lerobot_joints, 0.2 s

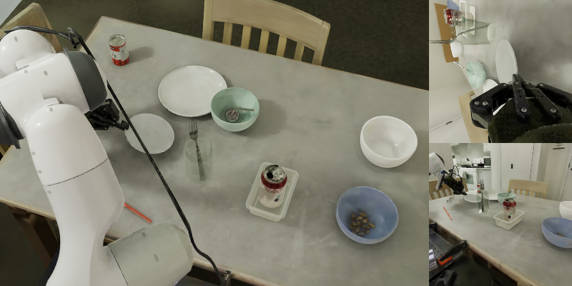R joints 48 43 -3 -99 -44 103 55, 495 265 72, 22 -78 -59, -16 56 -81, 4. Camera -290 -264 1227, 56 19 -80, 32 -95 0
{"j1.pos": 48.4, "j2.pos": 43.3, "j3.pos": -2.8, "j4.pos": -98.5, "j5.pos": -44.3, "j6.pos": 103.4, "j7.pos": 54.8, "grip.pos": 4}

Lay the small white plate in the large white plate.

{"j1.pos": 48.4, "j2.pos": 43.3, "j3.pos": -2.8, "j4.pos": -98.4, "j5.pos": -44.1, "j6.pos": 103.4, "j7.pos": 54.8, "grip.pos": 0}
